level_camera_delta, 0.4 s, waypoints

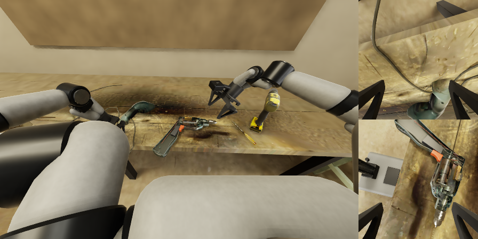R 163 344 394, -53 84 -13, -24 0 97, 89. L -304 444 355, 6 98 21, -95 -1 32, 84. Base. Camera 535, 1 72 69, 100 -1 0

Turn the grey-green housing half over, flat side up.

R500500500500500500499 L500500500500500500499 B519504500
